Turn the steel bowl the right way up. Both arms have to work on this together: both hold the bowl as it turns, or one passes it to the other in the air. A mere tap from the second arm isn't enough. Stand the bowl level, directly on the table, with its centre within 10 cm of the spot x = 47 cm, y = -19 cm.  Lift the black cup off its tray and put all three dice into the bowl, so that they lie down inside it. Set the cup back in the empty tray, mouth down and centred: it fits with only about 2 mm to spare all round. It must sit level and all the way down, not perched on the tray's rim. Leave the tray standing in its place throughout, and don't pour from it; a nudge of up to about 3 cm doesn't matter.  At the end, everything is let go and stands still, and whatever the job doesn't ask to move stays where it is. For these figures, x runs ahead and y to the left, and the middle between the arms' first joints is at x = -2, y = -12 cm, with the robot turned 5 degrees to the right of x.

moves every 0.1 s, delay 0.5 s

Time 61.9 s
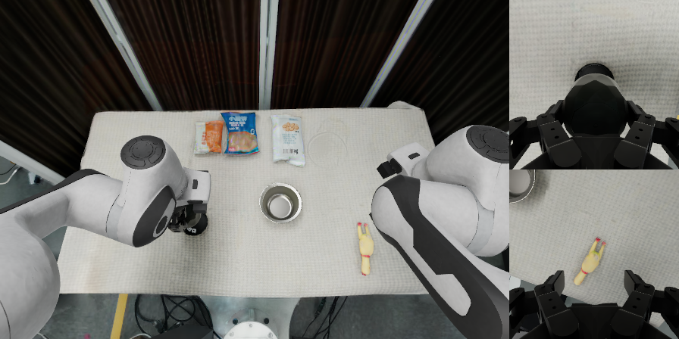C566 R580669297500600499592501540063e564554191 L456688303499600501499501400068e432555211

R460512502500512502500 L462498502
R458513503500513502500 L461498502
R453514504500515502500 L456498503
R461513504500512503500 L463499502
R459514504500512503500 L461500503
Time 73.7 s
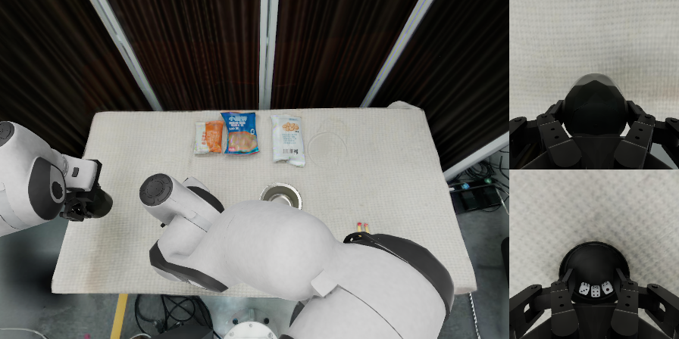C566 R456717301502600504577501436046e529583242 L396687309499600501498501400068e430556219

R499499502
R499499502
R499499502
R500499502
R500499502
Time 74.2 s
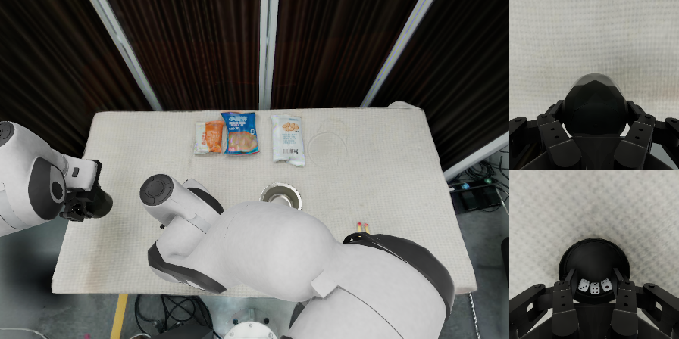C566 R456717299501600502577500436041e530583242 L396687309499600501498501400068e430556219

hold
hold
hold
hold
hold
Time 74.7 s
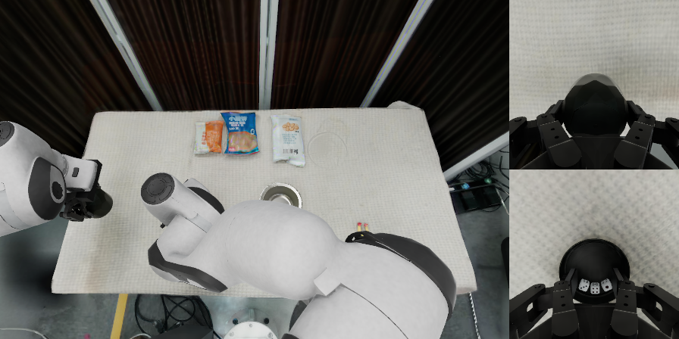C566 R456717300500600501577501436041e530583242 L396687309499600501498501400068e430556219

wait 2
R500501500499500500500
hold
R500501499498500500500
R499501499
R498501499498500501500
R497501499
R498501500
hold
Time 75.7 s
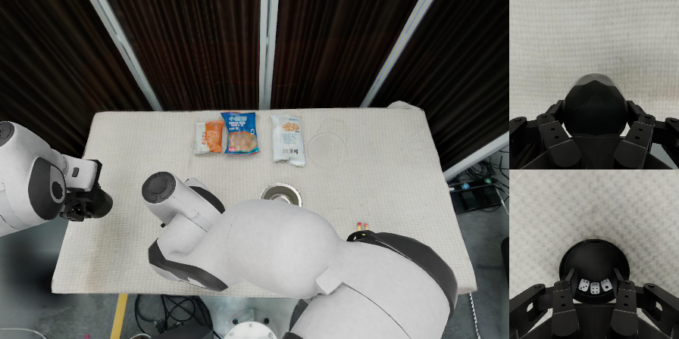C566 R456716299500600500577500436041e531583243 L396687309499600501498501400068e430556219

hold
hold
hold
R499502500
R499502500
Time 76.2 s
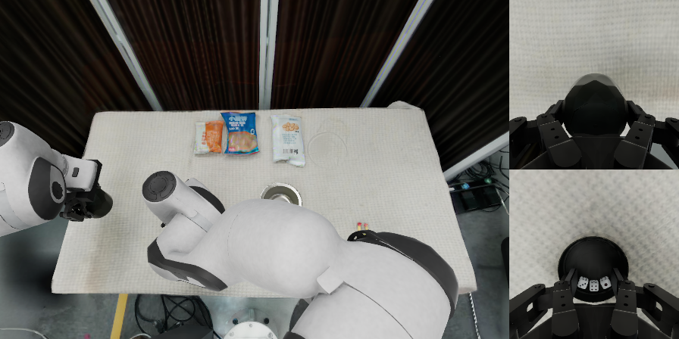C566 R455716299499600499577500436041e531583243 L396687309499600501498501400068e430556219

R498502500
R498502500
R499502501
R499502501
R499501502
R498500502
R498500502
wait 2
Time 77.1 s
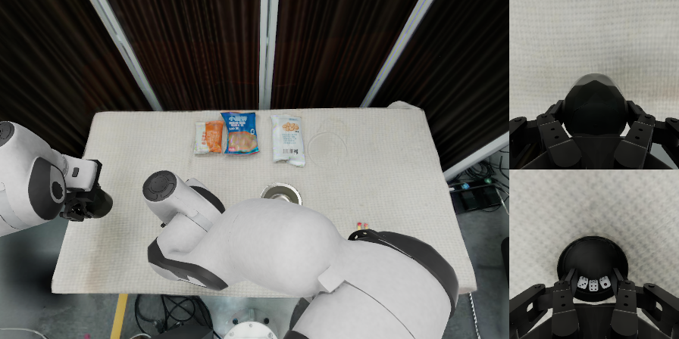C566 R455716299499600498577500436041e531583243 L396687309499600501498501400068e430556219

hold
hold
hold
R500500499499499500494
R500500499499499501494
R499500498498500501494
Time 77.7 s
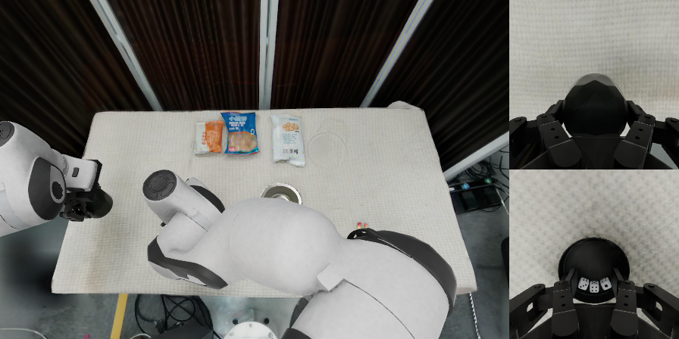C566 R455717299499600498577500436041e531583243 L396687309499600501498501400068e430556219

hold
R499501497498500502500
R498500497497500502500
R498500496497500502500
R498500496497500502500
R499500498
hold
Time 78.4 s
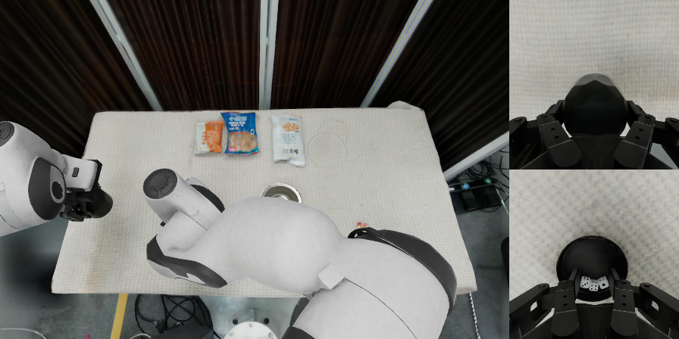C566 R455717299498600497577499436035e531584244 L396687309499600501498501400068e430556219

hold
hold
hold
R500500499500500500495
R500500500500500500495
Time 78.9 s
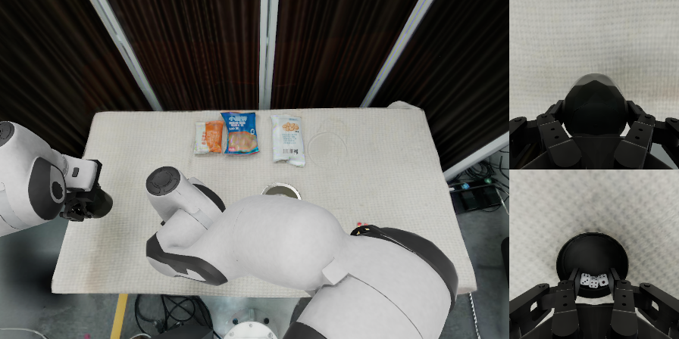C566 R454716298496600494577499437035e532584245 L396687309499600501498501400068e430556219

R500500500500500500495
hold
hold
hold
hold
hold
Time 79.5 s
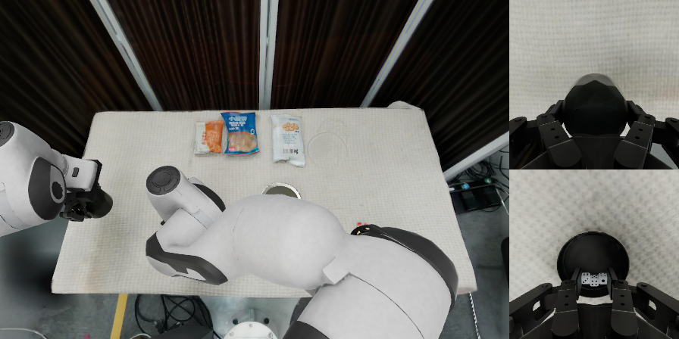C566 R454716297495600493577499437030e532584245 L396687309499600501498501400068e430556219

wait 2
R501501500500500500470
R501501500500500500470
R501501500500500500470
R501501499
R501501499
R500501499
R500501499
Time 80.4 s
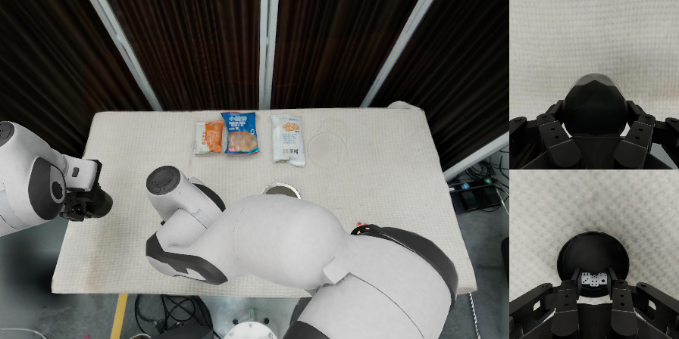C566 R454716298495600493577499437029e532584245 L396687309499600501498501400068e430556219

R500501499
R500501499
R500500499
R500500499
R500500499
R500500499
R502493502
R504486504
R508471506
R512455508
R527443512
R541436515
R552449514
R559465511
R559480507
R544489500
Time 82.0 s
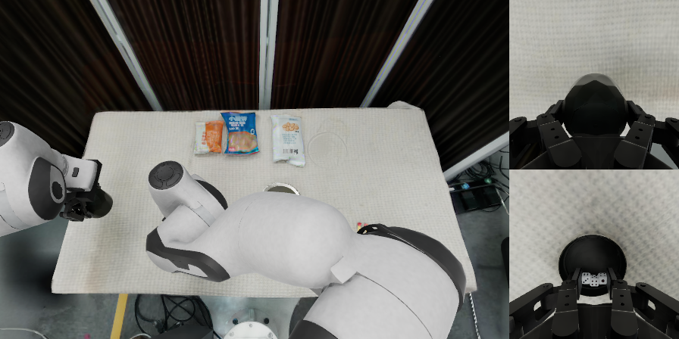C566 R455713299495600492577499437029e535582244 L396687309499600501498501400068e430556219

R541491501
R540490503
R545489507
R537488506503501500490
R541487507503501500490
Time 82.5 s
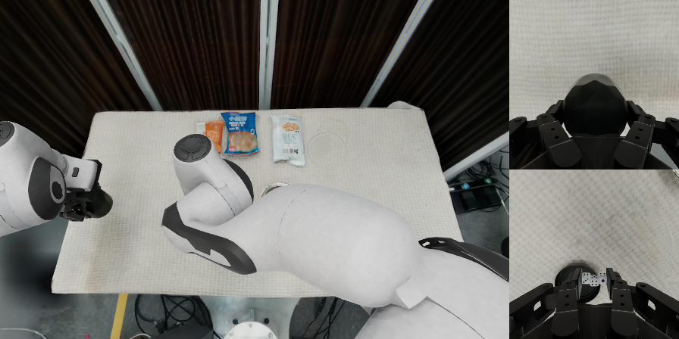C566 R471700306495600492577499437029e544574239 L396687309499600501498501400068e430556219

R542487508503501500490
R547488509504500500490
R539488507504500500490
R541488507504501500490
R542488507503501500490
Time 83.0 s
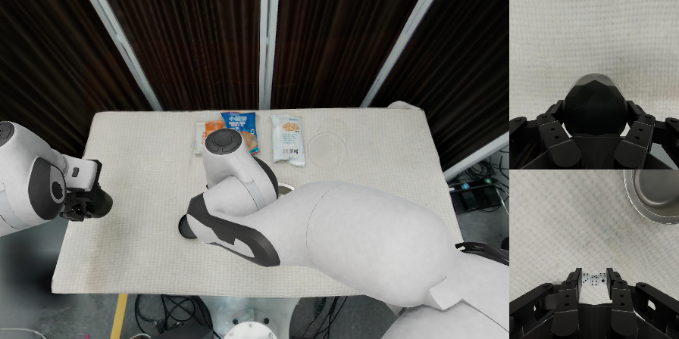C566 R485701309495599490578498437029e549571238 L396687309499600501498501400068e430556219

R546488509503501499490
R538488507503501499490
R538489507503501499490
R534490505503500500490
R533491504503500500490
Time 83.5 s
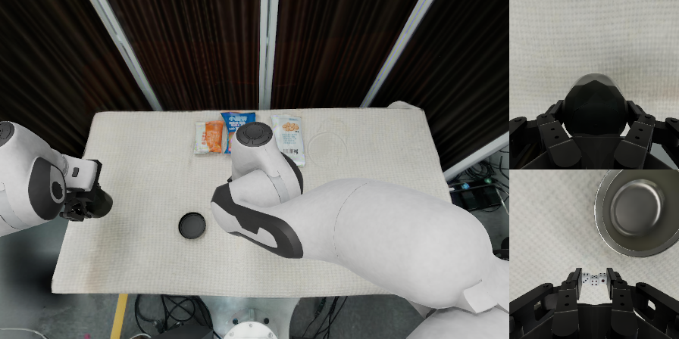C566 R499701312495599490578498437029e553570237 L396687309499600501498501400068e430556219

R531491504503500499490
R526491503504501499490
R520493502504501499490
R515495501504501499490
R513496500503500499490
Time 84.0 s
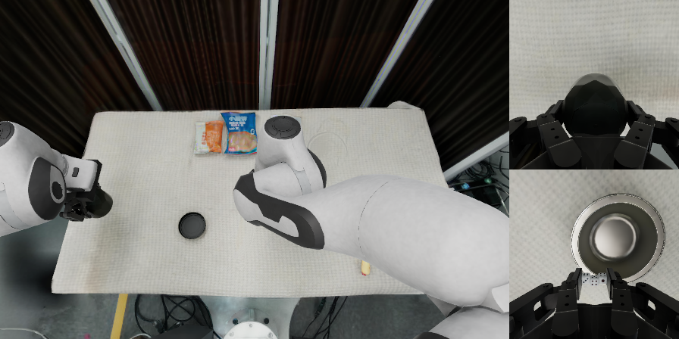C566 R512701316494599490578498437029e557569236 L396687309499600501498501400068e430556219

R512496500503500499490
R512497501503500499490
R512499502503500499490
R512499503503500499490
R509499503503500499490
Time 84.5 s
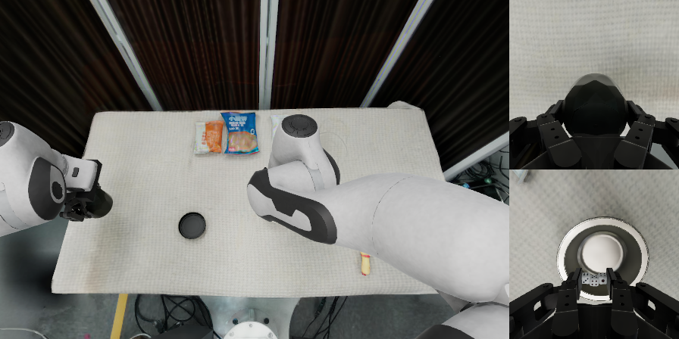C566 R519702318494599490577498437029e559569236 L396687309499600501498501400068e430556219

R507498503503500499490
R505497502503500499490
R504497502503500499490
R504497502503500499490
R504496502
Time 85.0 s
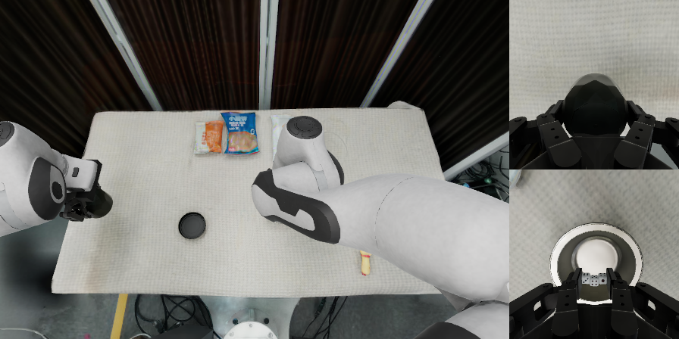C566 R522703318495599490577498437029e560569236 L396687309499600501498501400068e430556219

R504496501
R503496500
R502496499
R502496498
R502496498
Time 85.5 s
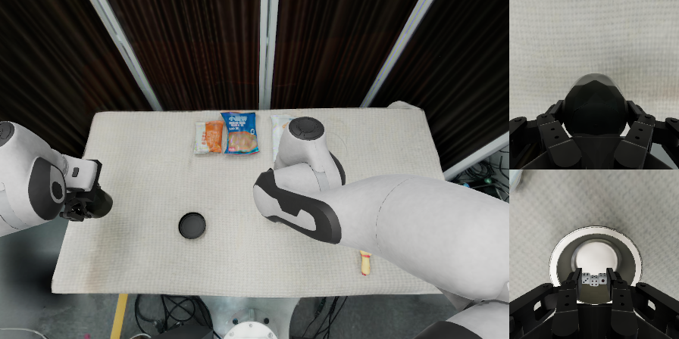C566 R523704318494599492577499436029e560569236 L396687309499600501498501400068e430556219

R501497499
hold
hold
hold
hold
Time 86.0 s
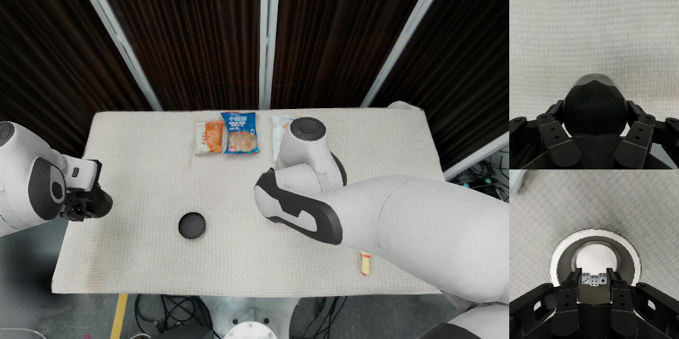C566 R523703319494600493577500436029e560568236 L396687309499600501498501400068e430556219

hold
hold
hold
hold
hold
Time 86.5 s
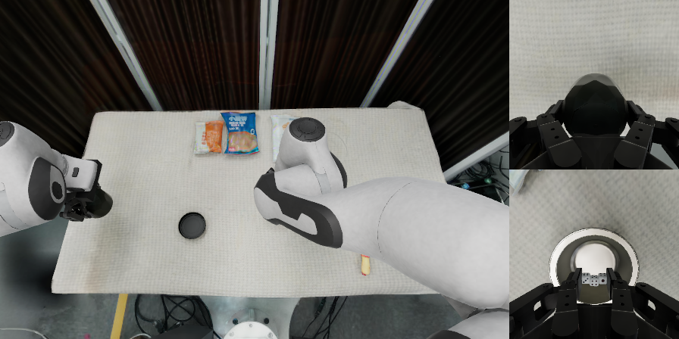C566 R523702318495600493578499437029e560568235 L396687309499600501498501400068e430556219

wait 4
R498512499
R496522498
R496532498
R496539500
R497536502
R498530504
R498519505
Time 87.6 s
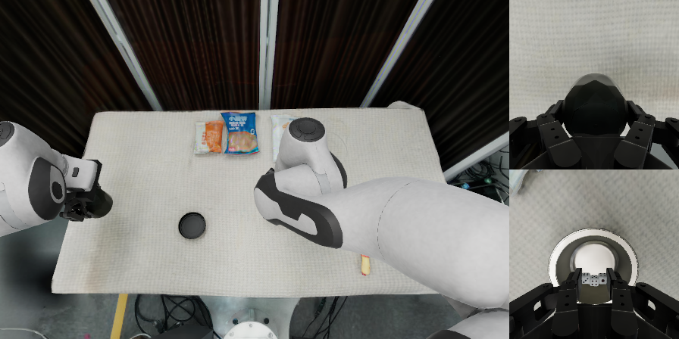C566 R523703318496600493577499437029e560568236 L396687309499600501498501400068e430556219

R498510506
R498504507502500501514
R497502508502500501512
R498502507502501501512
R498502507501501501508
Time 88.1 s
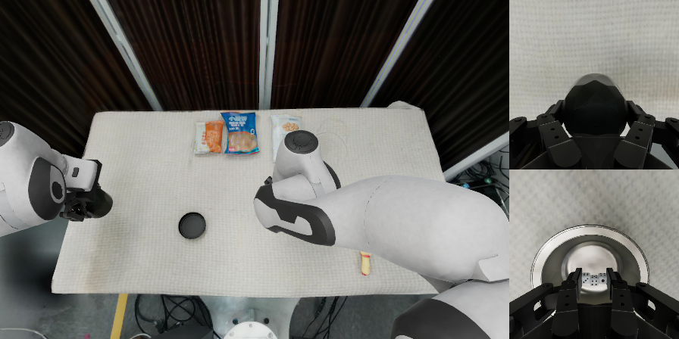C566 R523713316496600492578498437029e559572241 L396687309499600501498501400068e430556219

R498502506
R499502505
R498503504
R499503502
R499502501
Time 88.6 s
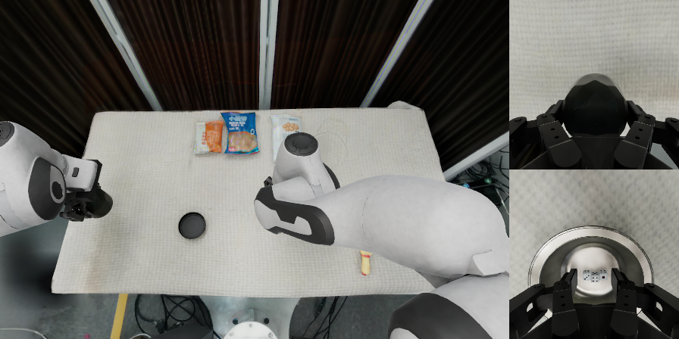C566 R523714317496600493577498437041e559573242 L396687309499600501498501400068e430556219

hold
hold
R500484499 L513502498
R500469499 L527503496
R500455498 L539504494
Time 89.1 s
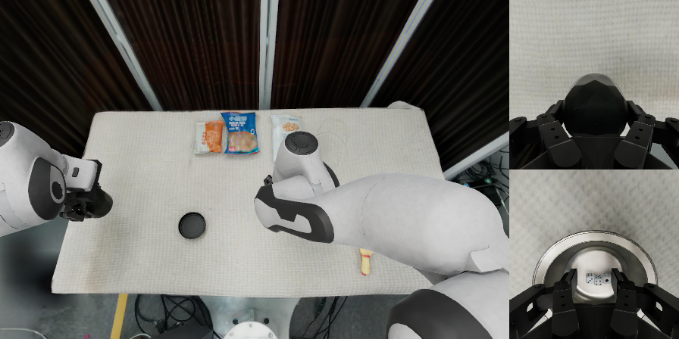C566 R523715318495600493577499436041e559573243 L396687309499600501498501400068e430556219

R501455495 L537503495
R506448490 L539502495
R511447486 L539502494
R516444483 L543502493
R515456482 L534501494
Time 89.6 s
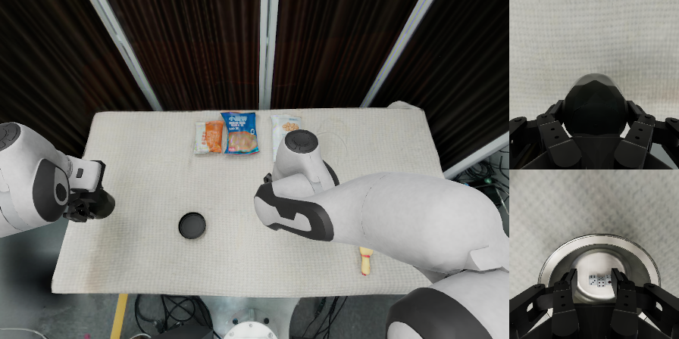C566 R522714320495600494577500436041e559573242 L399688308499600501498500400068e430556218

R524463478 L535502494
R532470473498499502500 L535502494
R540473470498499502500 L539503493
R534477471498499502500 L533502494
R536475471 L534502494
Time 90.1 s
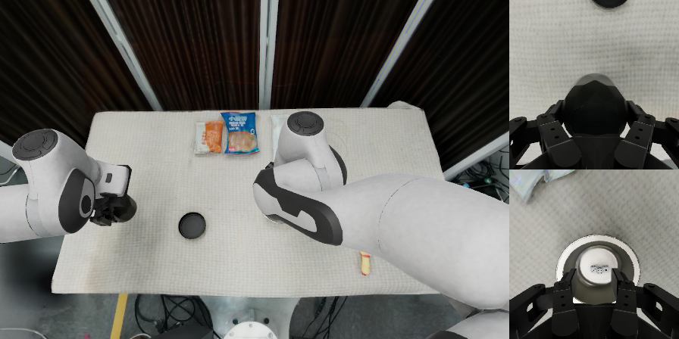C566 R524698321497600495577499436041e560567234 L414690306499600501498501400068e429556215

R537474470 L535503494
R540472469 L539503493
R533476471 L532503494
R534476470 L534503494
R534475470 L535503494
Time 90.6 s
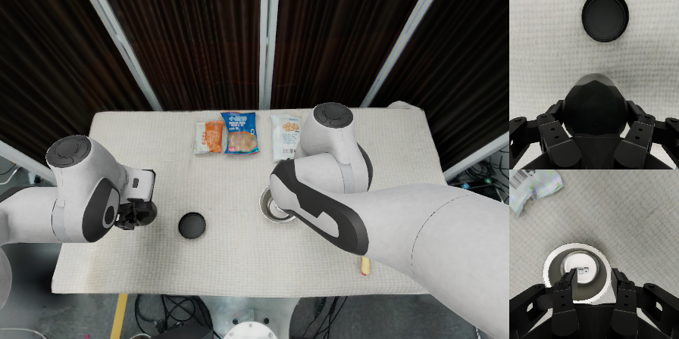C566 R535690319497600495577499436041e562562225 L427691304499600501498501400068e430556213

R538474469499499503500 L539504493
R531477471499500503500 L533503494
R519483475499500503500 L532510494
R506489478 L529515495
R497494480499499503500 L527520495
